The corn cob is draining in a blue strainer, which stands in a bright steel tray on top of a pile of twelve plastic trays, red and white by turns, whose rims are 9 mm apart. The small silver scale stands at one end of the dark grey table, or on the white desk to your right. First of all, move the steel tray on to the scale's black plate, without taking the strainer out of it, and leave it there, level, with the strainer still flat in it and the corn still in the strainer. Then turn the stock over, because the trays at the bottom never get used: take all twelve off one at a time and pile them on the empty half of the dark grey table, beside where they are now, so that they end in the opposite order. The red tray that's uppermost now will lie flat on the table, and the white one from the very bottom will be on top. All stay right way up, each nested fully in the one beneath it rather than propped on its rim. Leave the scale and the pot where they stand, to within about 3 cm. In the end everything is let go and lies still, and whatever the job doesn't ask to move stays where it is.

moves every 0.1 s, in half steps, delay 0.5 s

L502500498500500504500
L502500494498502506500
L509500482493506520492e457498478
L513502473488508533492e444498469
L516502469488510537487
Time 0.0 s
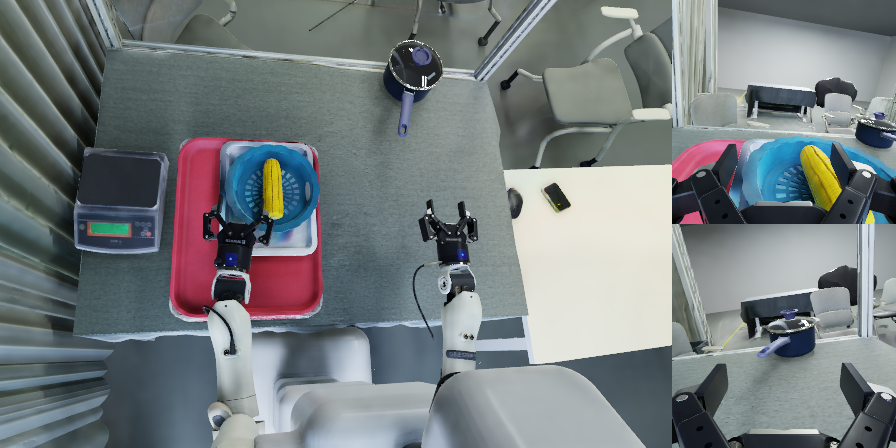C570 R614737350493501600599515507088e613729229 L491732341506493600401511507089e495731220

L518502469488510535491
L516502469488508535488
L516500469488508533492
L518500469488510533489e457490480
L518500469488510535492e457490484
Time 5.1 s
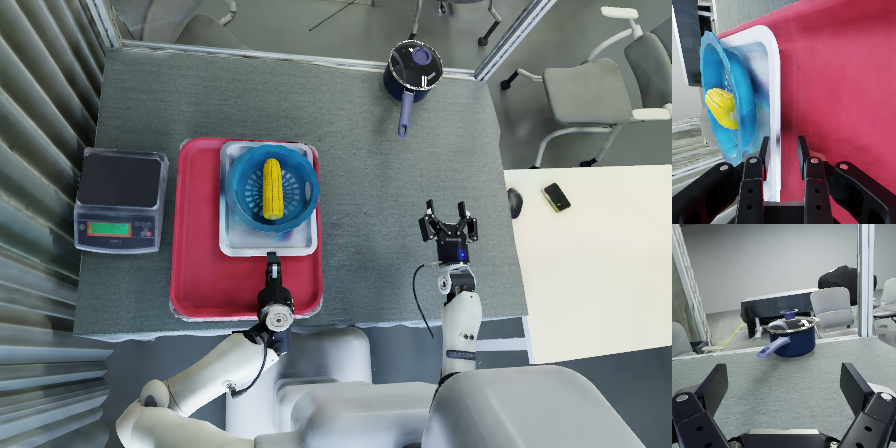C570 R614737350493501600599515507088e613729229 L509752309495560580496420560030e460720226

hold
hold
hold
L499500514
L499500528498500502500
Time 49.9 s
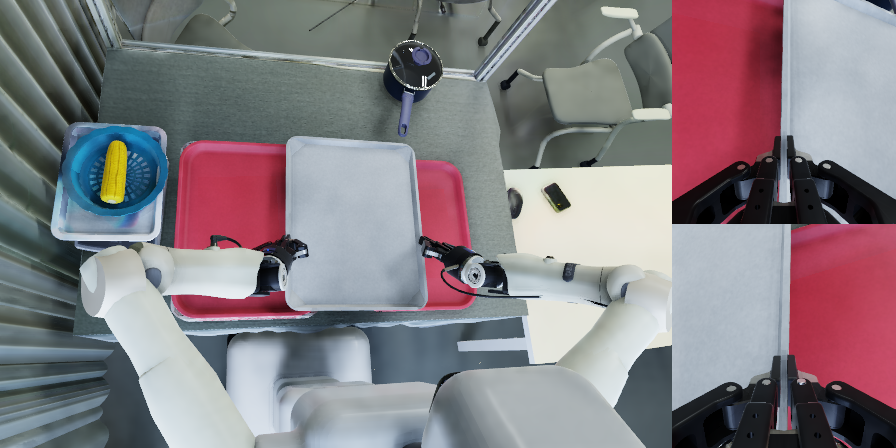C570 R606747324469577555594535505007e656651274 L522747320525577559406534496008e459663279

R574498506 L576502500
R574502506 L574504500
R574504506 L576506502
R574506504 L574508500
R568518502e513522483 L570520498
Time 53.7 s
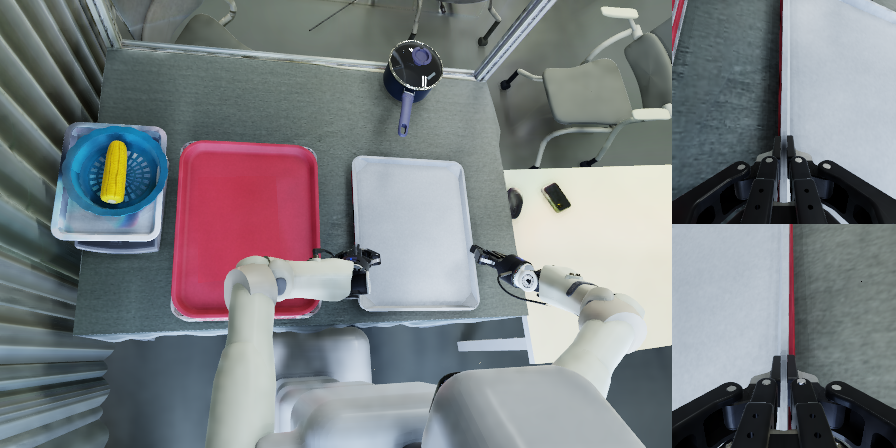C570 R651774327469577556594535504012e659672268 L567775323526577559406534496012e502692281

R492422508 L487426509
R484426507 L478428507
R466436506 L462438506
R454444506 L450446507
R440462503 L434466507
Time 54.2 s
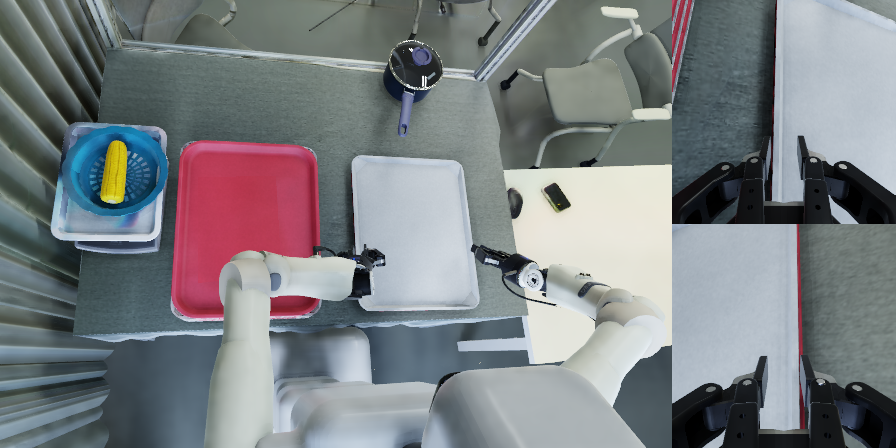C570 R651765326469578555594534504029e663664266 L567765322526577558406534496029e498688283

R434478501 L428478504e446450505
R430486498 L426486502e450448503
R428490500 L426488506
R426494500 L424496504
R426496498 L426498502
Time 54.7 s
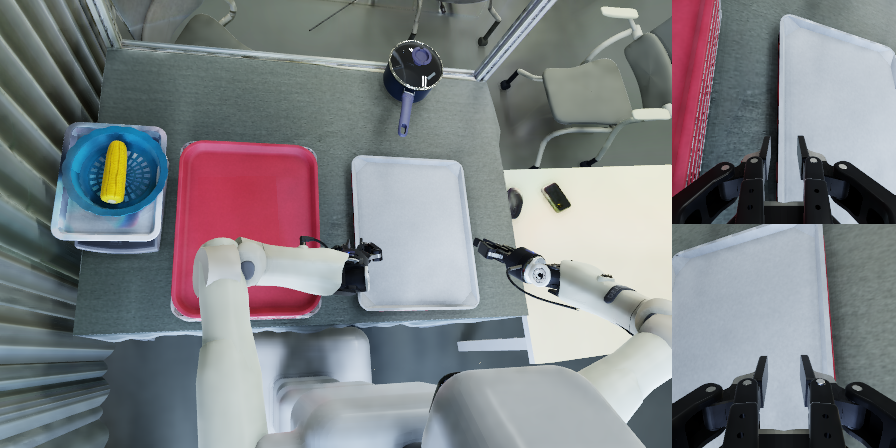C570 R641751326470578555594534504029e666653262 L557751321526577559406535496029e486678286

R428500496 L426498502
R426502494 L424498500
R426502494 L424498500
R426500494 L426498500
R426500494 L424498500
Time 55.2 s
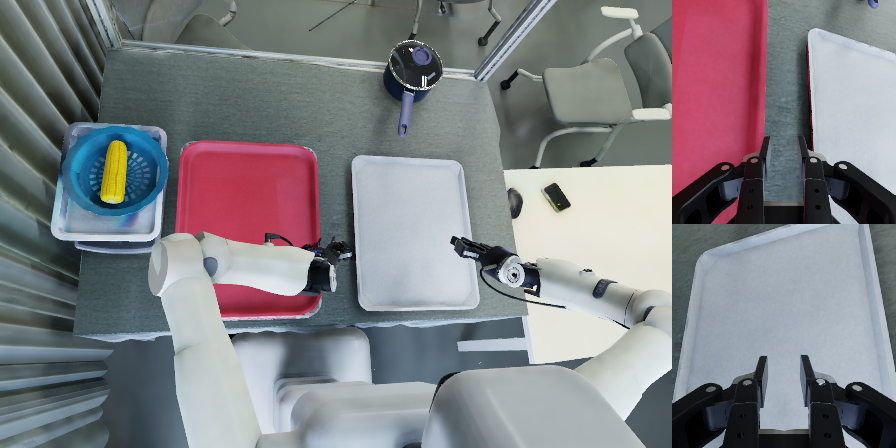C570 R623749325470577556594534504029e663652266 L539750320526577559406535497029e471670284

R428502494 L424498500
R428502494 L424496500
R426502492 L424496500
R426500492 L426498500
R426502492 L426498500
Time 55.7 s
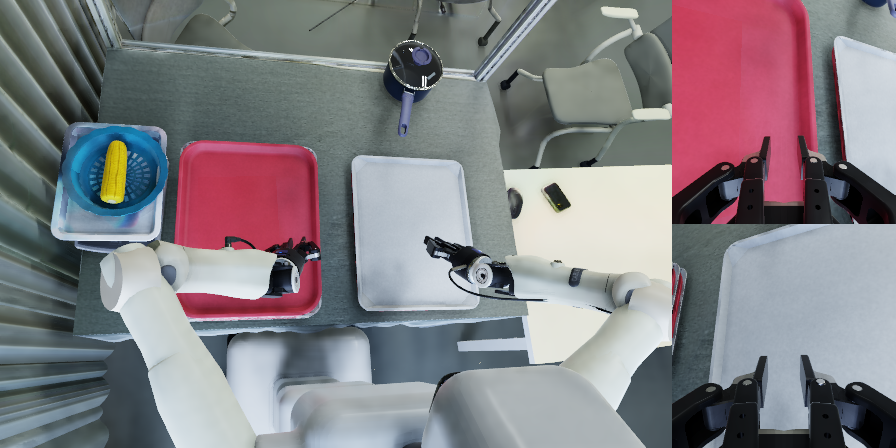C570 R604749324470577556594534504029e656654274 L521750319526576559406535497029e458665278

R424502494 L424498500
R424502494 L422498502
R426502494 L422498500
R428502494 L422496500
R428500494 L424496500
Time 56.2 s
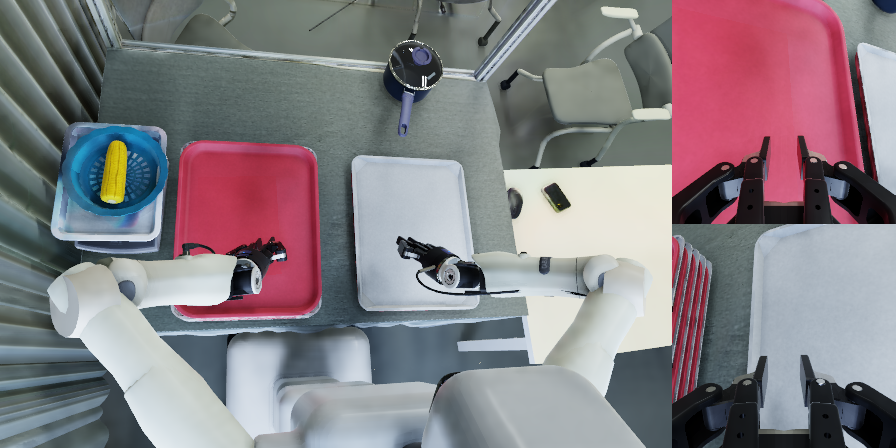C570 R587749323470577556594534504029e646657283 L503750318527577559406535497029e446660269

R426500494 L424498500
R424502494 L422498500
R426502494 L422498500
R428502494 L424498500
R434502495 L430500498
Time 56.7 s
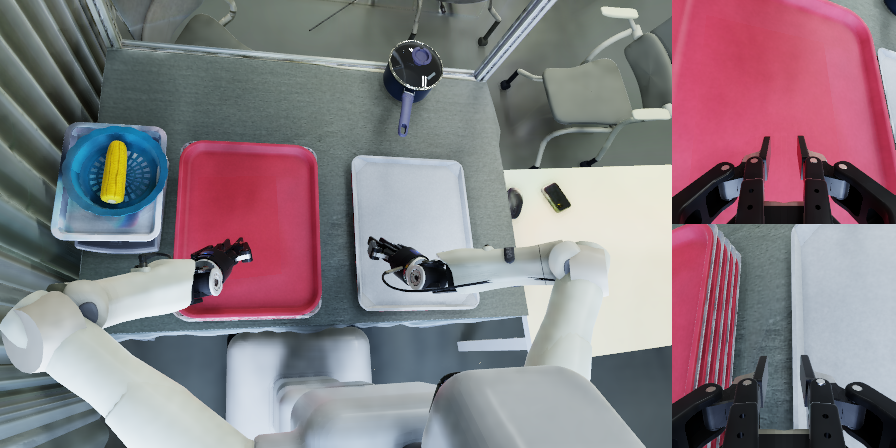C570 R568750322470577556594534504029e633662290 L485750317527576559406535497029e437656260

R444504495 L442500499
R456504496 L452500499
R474502497 L470500500
R480504499 L476502501
R480508501 L478506501
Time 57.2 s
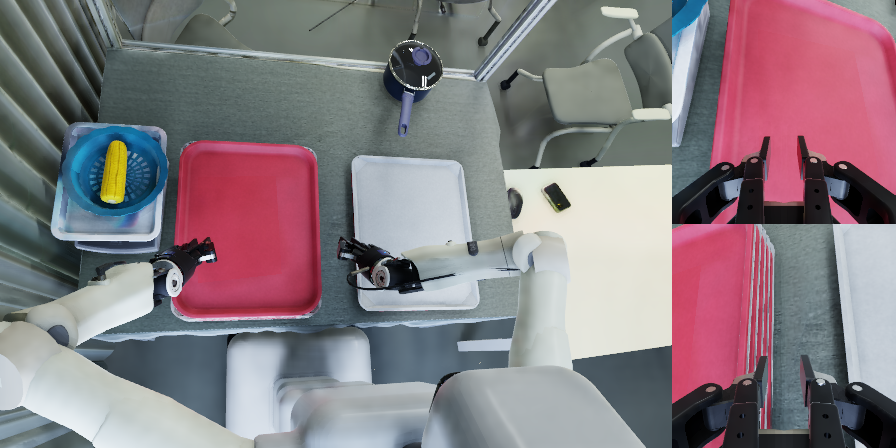C570 R550750320470577556594534504029e620667294 L467750316526576559406535497029e432654252

R478508497 L474508499
R484506497 L480508497
R486506499 L482506497
R486506499 L482506497
R484506499 L480506499
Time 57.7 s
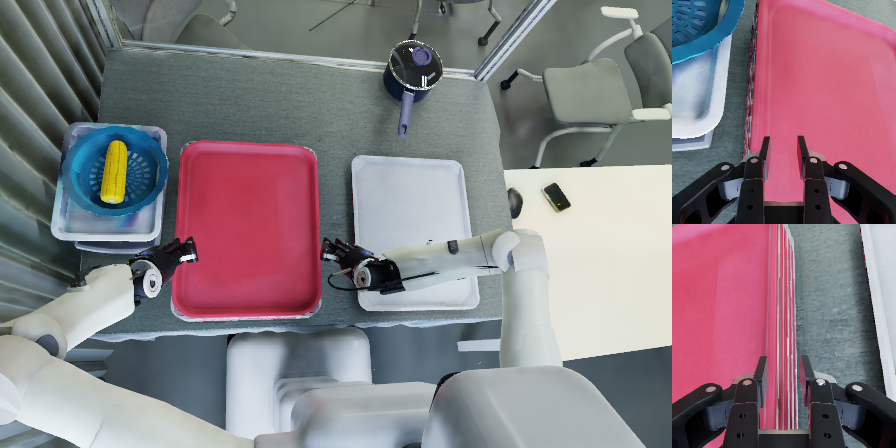C570 R542751320470577556594534504029e613670295 L459751316526576560406535496029e430654249

R486506499e480496503 L482506499
R494504500e486494501 L490504497
L494502498
hold
hold
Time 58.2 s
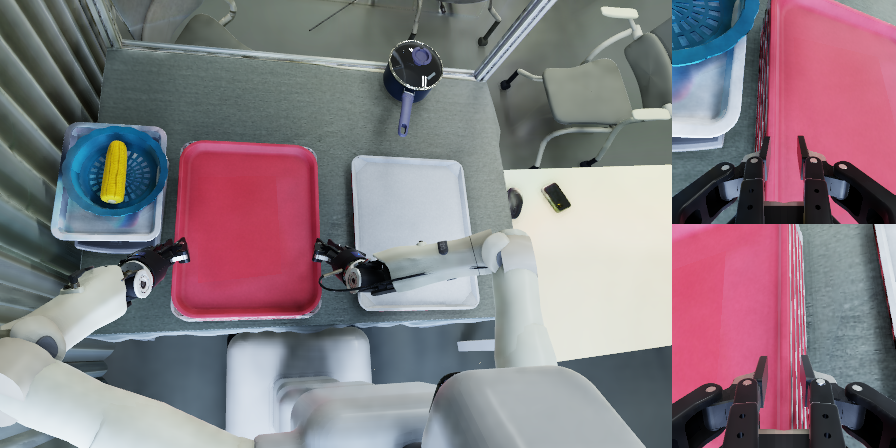C570 R539752320470577556594534504029e609671295 L455752316526576559406535496029e430655248

hold
hold
hold
hold
hold
hold
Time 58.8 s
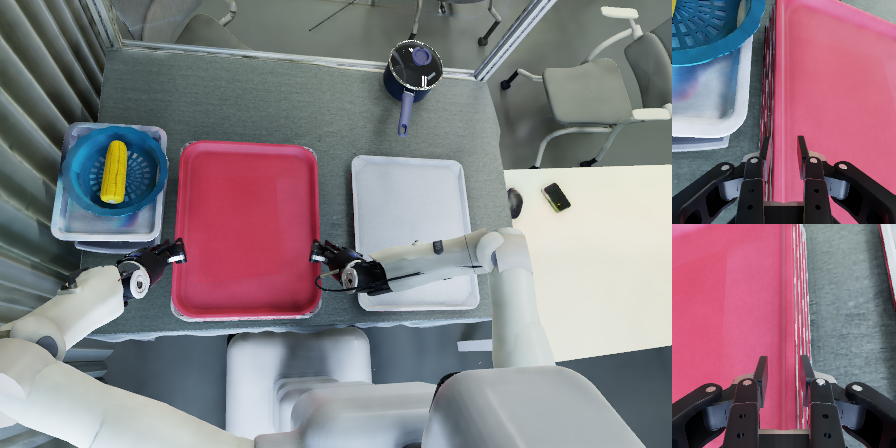C570 R538753319470577556594534504029e607671295 L454753315526576559406535496029e430655248

R500512498 L500514500
R500524496 L500526498
R498526492500500500493 L504526496498500500493
R498520494500500500493 L504518500498500500493
R500512498500500500473 L504508504500500500473
R500506498500500500476 L504502502500500498476
R500502496500500500489 L502500502500500500489
R500502496498500500492 L500500502500500500492
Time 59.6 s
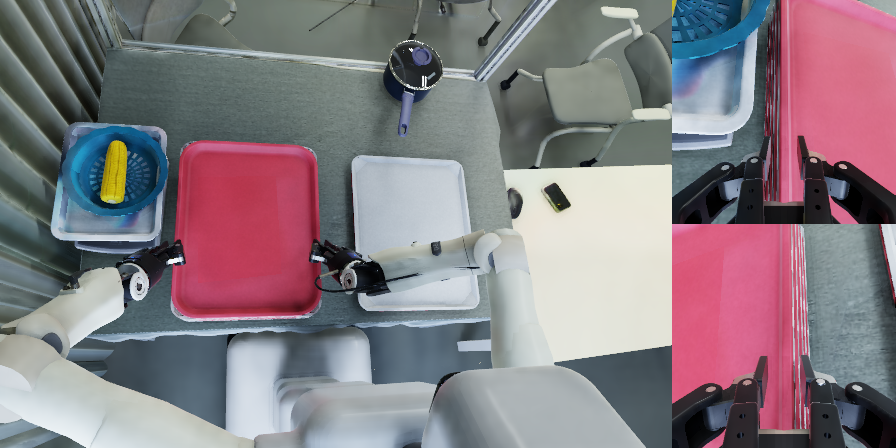C570 R538756319470577556594534504027e607673294 L453757314525577559406534496027e431657249

R500502496498500500492 L500500502500500500492
R500502498498500500492 L500500502500500500492
R500496498 L500492500
R500488498 L500486500
R500470500 L500468502
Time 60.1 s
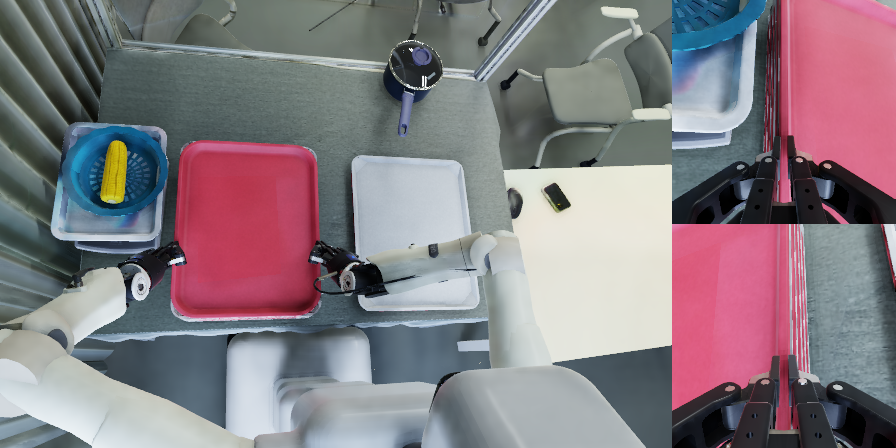C570 R538757319469577557594534504009e606674294 L454758315526577559406534497009e431658250

R500456502 L500456506
R500470506 L500468508
R498488506 L500486506
R498496504 L500494502
R500496504 L500494504
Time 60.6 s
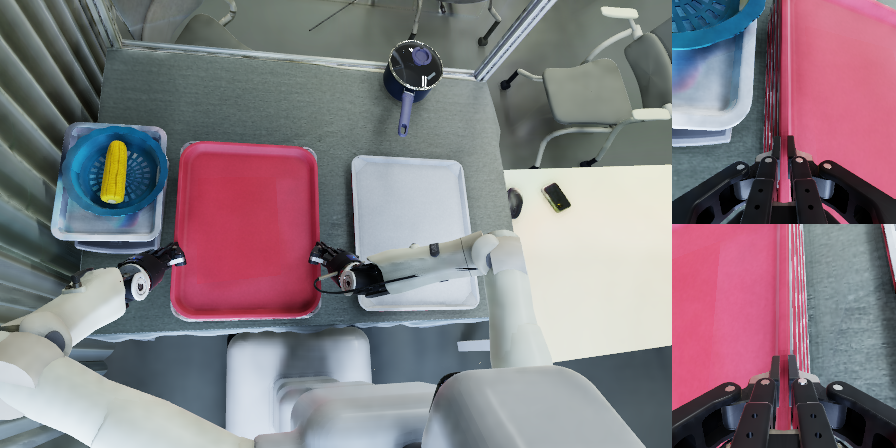C570 R538755318470578555594534503009e607673294 L454756314526577558406534496009e431657249

R500496504 L500496504
R500496504 L500496504
R500496502 L500496502
hold
hold
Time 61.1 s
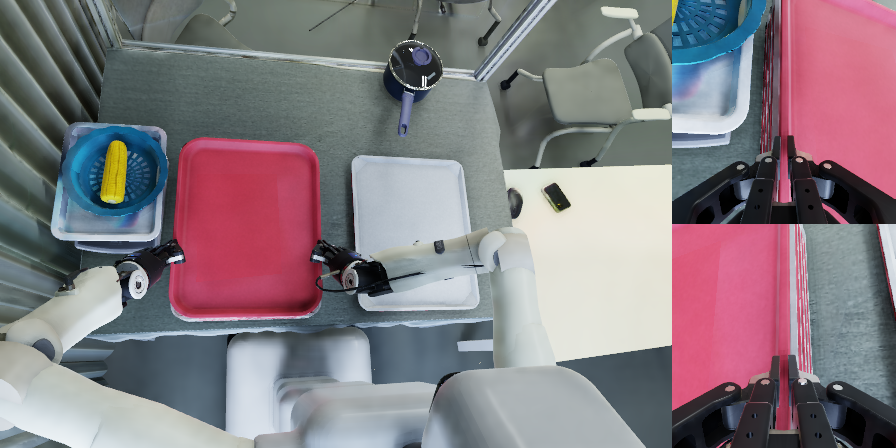C570 R538751319470577556594534504009e608670295 L454752315526577558406534496009e429654247

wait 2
R512498503 L512498501
R524494503 L526494501
R548496505 L550496505
R566496505 L568496508
R572498506 L574498506
R572500506 L574498506
R574502504 L576500504
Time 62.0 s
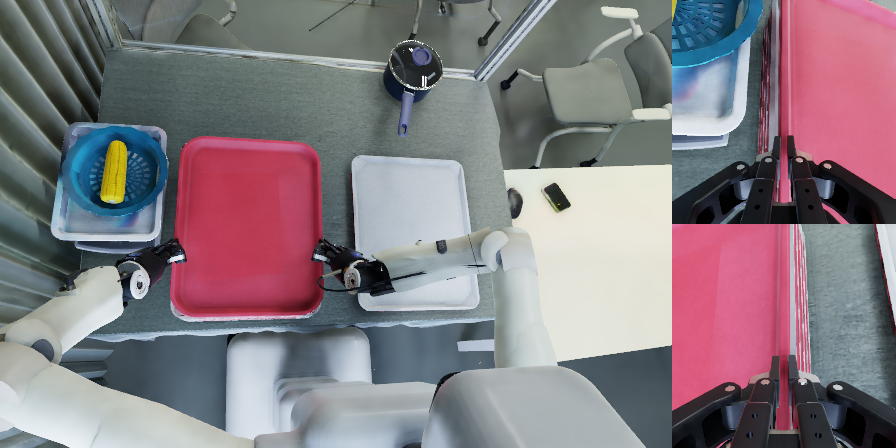C570 R540751319469577556594534504009e611669295 L456751315526577559406534496009e430654248

R574502504 L576502504
R574502504 L574502504
R574502504 L576502504
R574502504 L576502502
R574502504 L576502502
